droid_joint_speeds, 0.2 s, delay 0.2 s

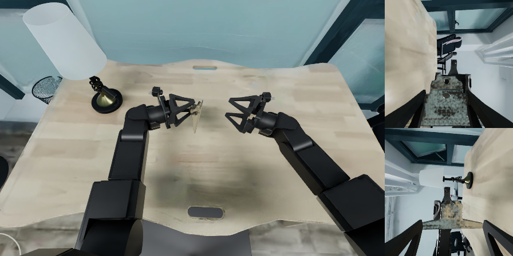R joints -10 25 26 -79 -114 13 45, 541 -101 174, 44 90 -2, 5 -5 -100, 82. L joints 10 3 2 77 82 -4 -71, 550 29 171, 35 -94 -7, -2 -8 100, 53. Torso joints 20. Base. Camera 219 24 625, 48 0 -87, 0 -100 1

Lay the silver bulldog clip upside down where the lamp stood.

[0.01, -0.02, 0.00, -0.01, -0.02, -0.06, 0.04, 0.15, 0.01, 0.00, -0.01, -0.05, 0.05, 0.01, 0.01, 0.89, 0.000, 0.000, 0.000, 0.00]
